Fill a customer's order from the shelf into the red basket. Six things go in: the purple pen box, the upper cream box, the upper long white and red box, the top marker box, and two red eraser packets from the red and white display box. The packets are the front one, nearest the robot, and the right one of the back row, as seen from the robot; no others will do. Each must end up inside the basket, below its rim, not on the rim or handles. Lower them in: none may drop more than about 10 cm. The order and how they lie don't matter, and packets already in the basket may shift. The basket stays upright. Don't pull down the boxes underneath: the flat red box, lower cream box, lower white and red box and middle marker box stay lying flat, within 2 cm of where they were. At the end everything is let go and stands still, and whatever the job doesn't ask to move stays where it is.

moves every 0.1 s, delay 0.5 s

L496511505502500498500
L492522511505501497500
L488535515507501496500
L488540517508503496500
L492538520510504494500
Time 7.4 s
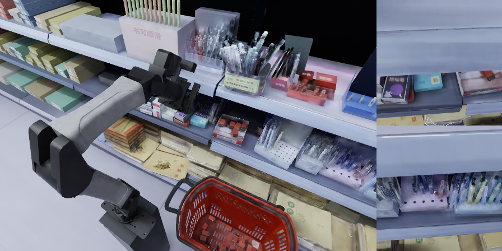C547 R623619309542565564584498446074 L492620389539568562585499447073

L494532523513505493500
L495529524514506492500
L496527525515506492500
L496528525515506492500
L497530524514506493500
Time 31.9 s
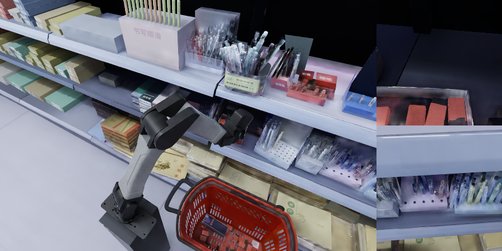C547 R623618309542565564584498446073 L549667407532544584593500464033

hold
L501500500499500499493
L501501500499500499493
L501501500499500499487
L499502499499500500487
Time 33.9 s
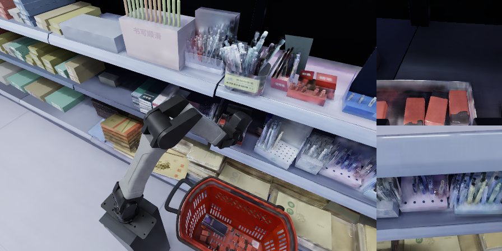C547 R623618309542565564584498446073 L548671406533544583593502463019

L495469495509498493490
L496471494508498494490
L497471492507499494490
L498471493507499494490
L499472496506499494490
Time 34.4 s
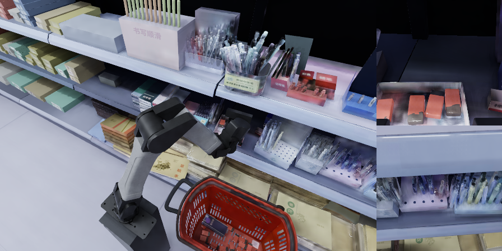C547 R623618309542565564584498446073 L546664400535534587592503462019

L499473499506498494490
L499474500505498495490
L499475500505498495490
L500475500505499495490
L500478500505499495490
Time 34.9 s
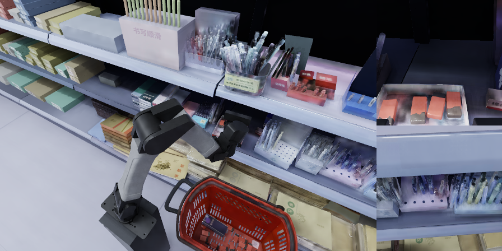C547 R623618309542565564584498446073 L545663397535531588592503462019

L501486500503499497490
L500496500
L499503499
L499504500
L499504500
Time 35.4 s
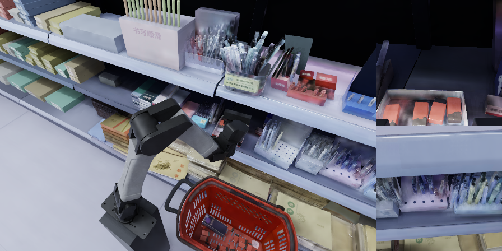C547 R623618309542565564584498446073 L545659397535528590593502463019

L499504499
L499504499
L499504500
L499504500
L499504499
L499504499
L497505492499505502490
L495506484498509502490
L492505472497516503490
L495497465497522501490
L499491460497526499490
L502491458497528498490
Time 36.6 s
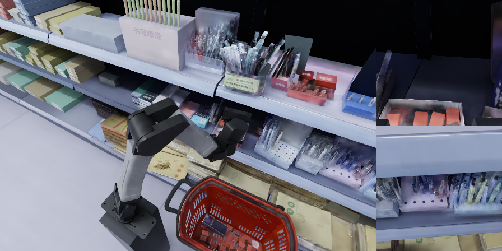C547 R623618309542565564584498446073 L545656397535525590593501464019

L503496457497528499490
L503500456497529500490
L504504456497529501490
L505506456497529501490
L507511457497528502490
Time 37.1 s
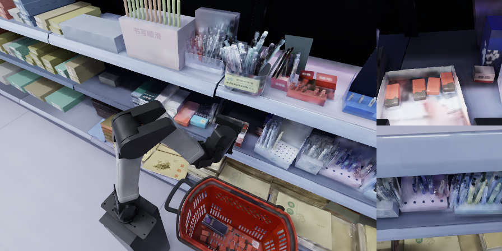C547 R623618309542565564584498446073 L538661385548534581585505447019

L507515457497528503490
L509518458497528503490
L509521459497527504490
L510514471498521501490
L510520472498520503490
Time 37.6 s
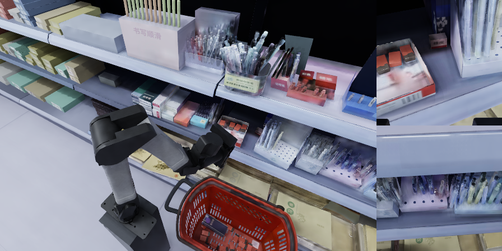C547 R623618309542565564584498446073 L534666370568542560564505423019

L509526472499520504490
L509523474499517503490
L509526473499518504490
L511526474499518503490
L512525477499517503490
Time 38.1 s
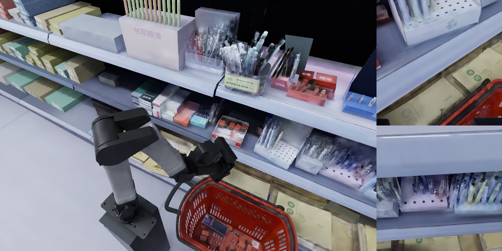C547 R623618309542565564584498446073 L535674356578551536539504408019

L515527477499517503490
L520525479500517501490
L522526480500517501490
L520529479500517501490
L519531479500516502490
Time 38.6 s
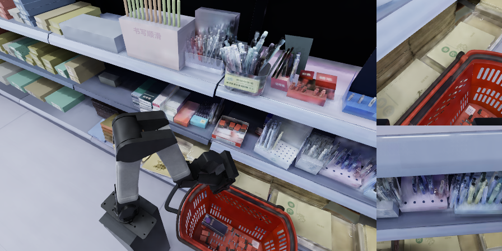C547 R623618309542565564584498446073 L535687346578560518520504402019

L520533479500516502490
L517522485500512500490
L517523487500511500490
L516527487500511500490
L518536484500512502490
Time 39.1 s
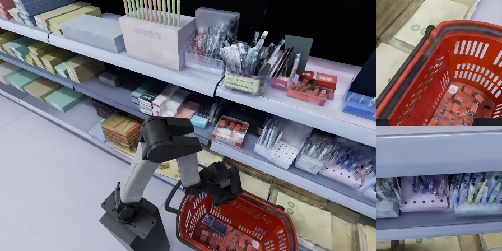C547 R623618309542565564584498446073 L537701338573568502501502400019

L513527486500509501490
L512527486500509501490
L513530487500509502490
L516539486500509503490
L509531487500507503490
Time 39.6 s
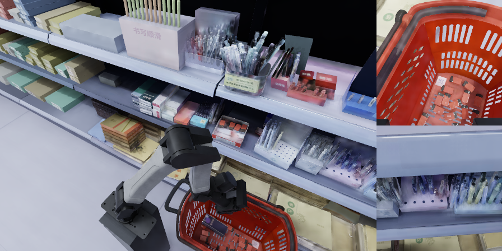C547 R623618309542565564584498446073 L541714332568573492487502401019

L505533487500507504490
L505536488500507504490
L510544488500507505490
L505534490500506504490
L503535489500505505490
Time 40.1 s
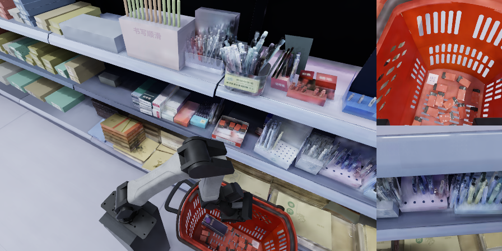C547 R623618309542565564584498446073 L546726327564576487477503403019

L504537490500505505490
L508545489501505505490
L502536492501504505490
L499537492501504506490
L501539493501504506490
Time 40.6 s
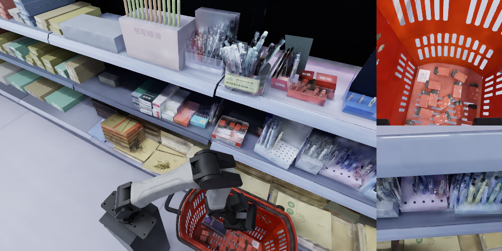C547 R623618309542565564584498446073 L548739324559579483470502405019

L506546492502505506490
L501536493502504505490
L497538492502504507490
L497540493502504507490
L502543493502504506490
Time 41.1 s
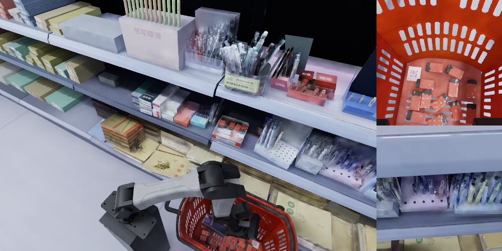C547 R623618309542565564584498446073 L552752320554582481464501407019

L497538494502503506490
L493533494501503507490
L493528496501502506490
L495525497501502505490
L494522497501502504490
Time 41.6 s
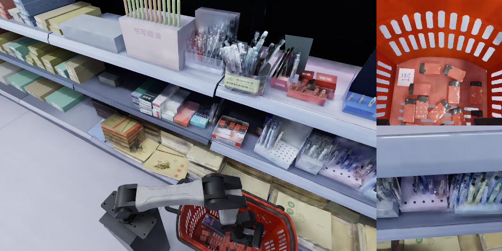C547 R623618309542565564584498446073 L557766317550584479459502409019

L494519497501502504490
L493518497501502504490
L494518497501501503490
L494517498501501503490
L494518498501501503490
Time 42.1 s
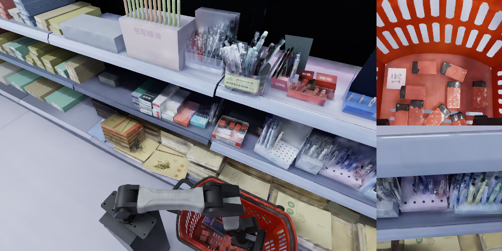C547 R623618309542565564584498446073 L558775316546586479457501410019

L493515498
L493512499
L492509499
L494508499
L494508500
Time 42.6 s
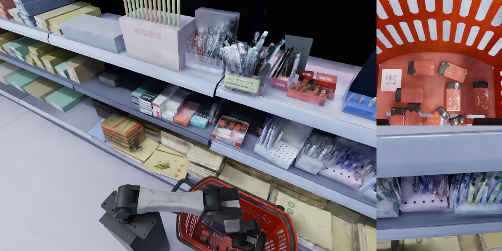C547 R623618309542565564584498446073 L559779315544588479455501411019

L494508500
L495507500
L496505499
L499502499
L502499499
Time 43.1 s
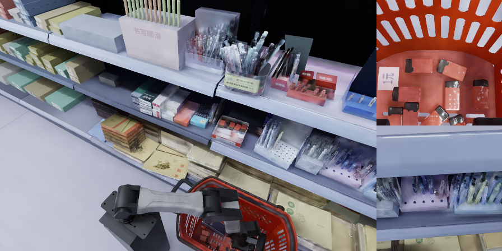C547 R623618309542565564584498446073 L558781315542588479455501411019

L504498500
L503498501
L502499501
hold
hold
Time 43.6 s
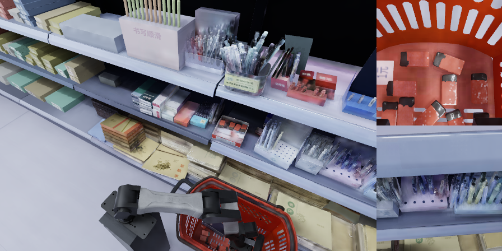C547 R623618309542565564584498446073 L556783314541589479454500411019

hold
hold
hold
L501499500500500499515
L501499500500500500515
L501499500500500500513
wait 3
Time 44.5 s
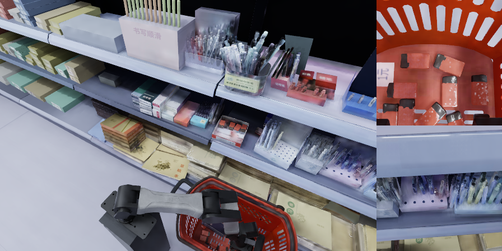C547 R623618309542565564584498446073 L557783314541589479454500411019

hold
hold
hold
hold
hold
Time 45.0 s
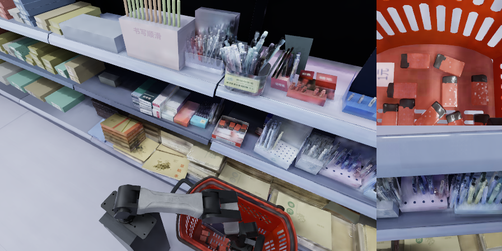C547 R623618309542565564584498446073 L557783314541589479454500411033

hold
L501486502499498498500
L501472504499495497500
L502449504498492494500
L516429506497489489500
L531415507497486483493
L539434507498489483493
L536436507498488483487
L522437508498487485488
L504431510497485489487
L505425513497483488495
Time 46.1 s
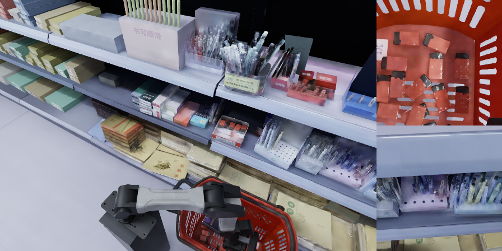C547 R623618309542565564584498446073 L547772314538590480459497409031

L513420517498481484494
L513419520499479483500
L509421522499478483500
L502425525499477484500
L496427528500476485500
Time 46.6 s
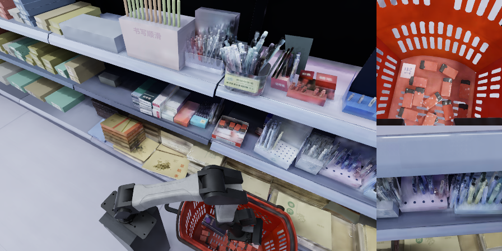C547 R623618309542565564584498446073 L551748316552584484471500404004

L491430532500475485500
L489432534501475485500
L486436536501474485500
L484440538501474486500
L484444540502474486500
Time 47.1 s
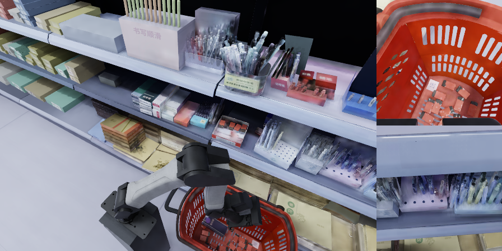C547 R623618309542565564584498446073 L549719323566575498494503400000

L484447543502474487500
L485451548502474489500
L485455551501474491500
L488462556501474493500
L491467558501474494500
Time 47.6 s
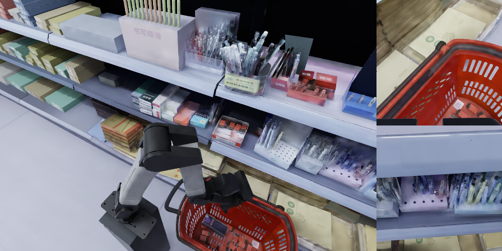C547 R623618309542565564584498446073 L543694336575563521524505403000

L498474554501478495500
L503477548501482496500
L505480543501484496500
L503489529500489498500
L504496529499490499500
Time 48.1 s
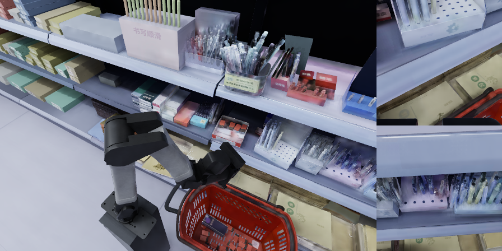C547 R623618309542565564584498446073 L539673356573549548554503416000

L504502531498490501500
L507502534498489501500
L506500530499490500500
L505500524499492499500
L504503519499494500500
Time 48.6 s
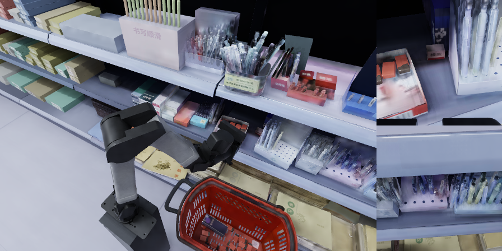C547 R623618309542565564584498446073 L542663374565541565570501429000

L503505518498494501500
L502505516499495501500
L502504513499495500500
L501505511498496500500
L501505510498496500500
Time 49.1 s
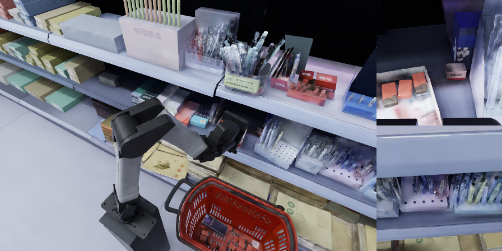C547 R623618309542565564584498446073 L545661385558539571577501437000

L502504511498496500500
L502504511499496500500
L501505508498497501500
L499507505498497501500
L498507503498498501500
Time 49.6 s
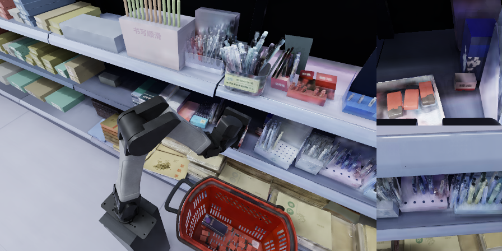C547 R623618309542565564584498446073 L547660391555539574580501440000

L498507503
L498507502
L498507502
L498506502
L499503501
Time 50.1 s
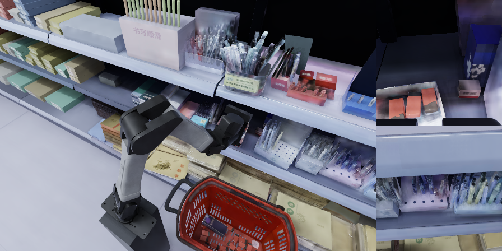C547 R623618309542565564584498446073 L548659393554538575581501441000

hold
L501498501
hold
hold
hold
hold
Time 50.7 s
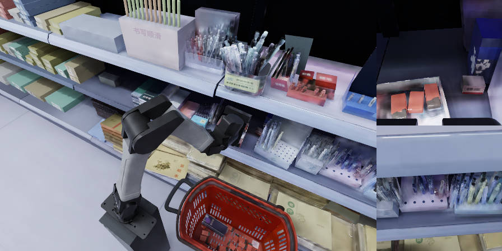C547 R623618309542565564584498446073 L547662394552540575582501443000

L505502508501501499500
L510504517
L517506527503502498500
L522506532504504497500
L524504531505506497500
L526502529505507496500
L524500523504506496500
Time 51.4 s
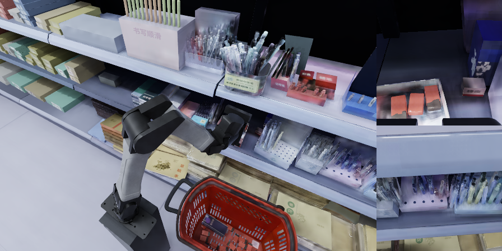C547 R623618309542565564584498446073 L548662395552540576582501443000

L523500518504506497500
L519501512503505498500
L517502509503505498500
L512501505502504498500
L508499503502503498500
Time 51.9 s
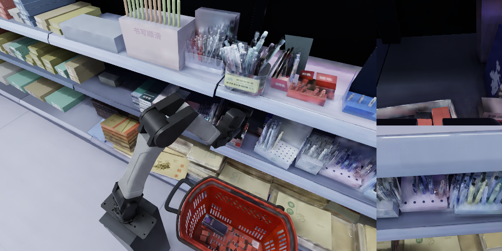C547 R623618309542565564584498446073 L553667408552539576583501444000

L505496501502503499500
L505496500502503499500
L505500500502503499500
L505505500502503499500
L503506495501503499500
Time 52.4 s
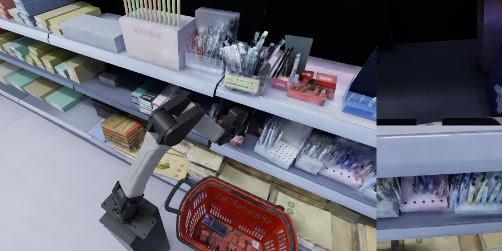C547 R623618309542565564584498446073 L558669413553537576582501443000

L499507489
L495507483499503502500
L491507479498502502500
L486507476496502504500
L484507473495502506500
L483508473494502506500
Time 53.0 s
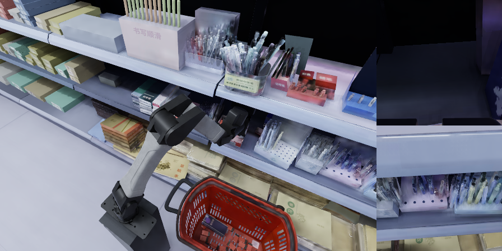C547 R623618309542565564584498446073 L559669414554535576581500442000

L481508474493502506500
L478508477493501506500
L476508478493501506500
L477508480494501506500
L478508480494502506500
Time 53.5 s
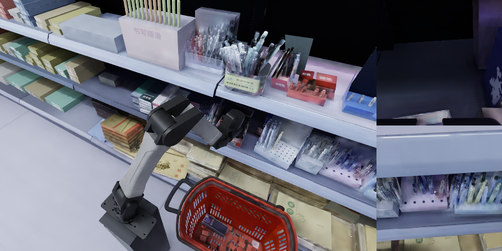C547 R623618309542565564584498446073 L556669410555535576581500441000

L484508483495502505500
L488508485495502504500
L491499487497502503500
L492491486499502501500
L493483487500502500500
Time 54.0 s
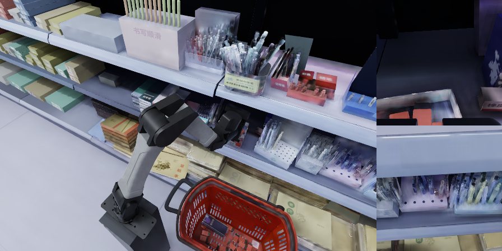C547 R623618309542565564584498446073 L551669405554539575581500441000

L495474489502502498500
L495470486503501497533
L493470479503500497533
L490479471501499499524
L488487468500498500500
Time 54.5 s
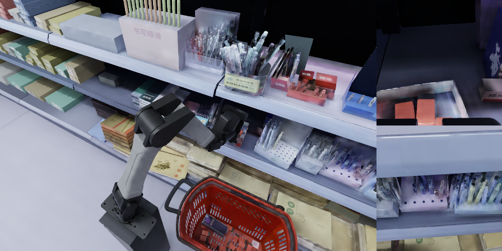C547 R623618309542565564584498446073 L548669403553541574581501441000

L486493471499497501500
L487496480499496501500
L487497484499496501500
L488495486499496501500
L488495484499497501500
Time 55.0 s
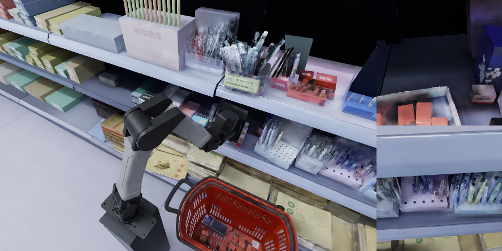C547 R623618309542565564584498446073 L547661398555537575581500441034

L490494484
L491494485499498500500
L490496486
L490496486499497500500
L491496488
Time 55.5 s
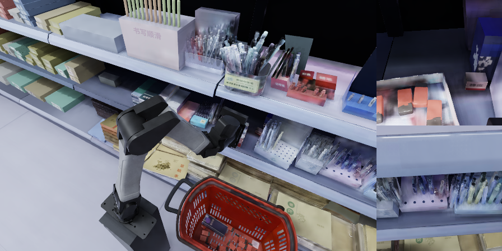C547 R623618309542565564584498446073 L544661392552539576582501443033

L492496490
L493496493
L493496494
L494495494
L494495494
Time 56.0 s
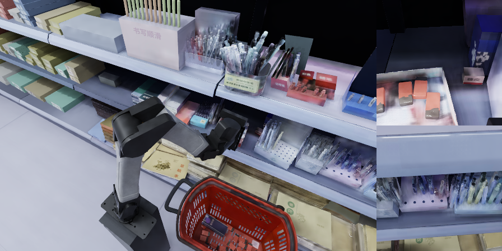C547 R623618309542565564584498446073 L543660388550540577583501445033

L496496495
L498498497
L499500498
L499502499
hold
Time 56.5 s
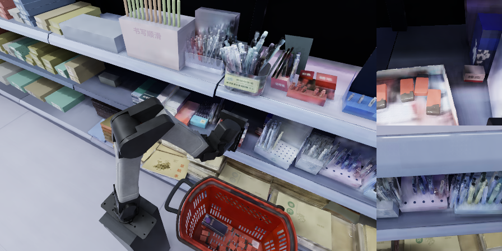C547 R623618309542565564584498446073 L542660387549540577584501446033

hold
hold
L501502507500504500500
L503503515500507501500
L509507522499511501500
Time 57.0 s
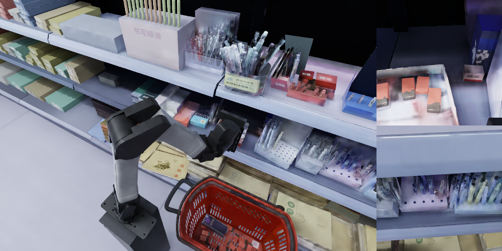C547 R623618309542565564584498446073 L541659386549540577584501446033

L514509529499512501500
L523512528499511501500
L529512525500510500500
L530511522500508500500
L528512522500506500500
L524511521500505500500
